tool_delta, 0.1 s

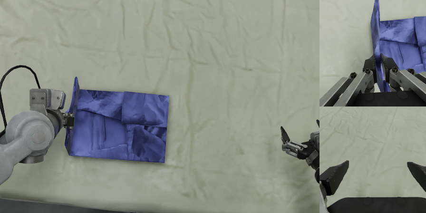R 381 1156 247, -16 58 80, 98 -1 19, 100. L -258 1152 267, 3 95 32, 100 0 -7, 9. Camera 1304, 0 97 25, 100 0 0

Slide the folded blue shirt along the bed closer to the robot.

L499461506500501502491
